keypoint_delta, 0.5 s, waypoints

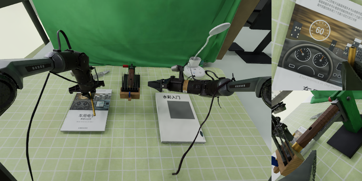R 110 406 423, -85 31 44, 53 52 67, 99. L -199 455 372, -4 99 9, 94 0 35, 8. Camera 515, 3 74 67, 100 -4 0

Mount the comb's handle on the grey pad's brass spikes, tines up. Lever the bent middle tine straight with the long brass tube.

R500500500498498497502502503 L502523499496500493510501499
